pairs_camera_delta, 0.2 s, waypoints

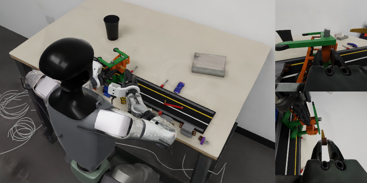R -41 -77 1150, -20 -77 61, 13 -64 -76, 13. L -106 -99 1232, 74 -49 47, 68 54 -51, 18. Camera 923, 0 -68 -73

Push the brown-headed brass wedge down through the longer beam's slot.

R: position x=-8 y=-7 z=+4 rotation rx=-0.6 ry=+2.5 rz=-2.7 grip=-13 | L: position x=+0 y=+0 z=+0 grip=-18
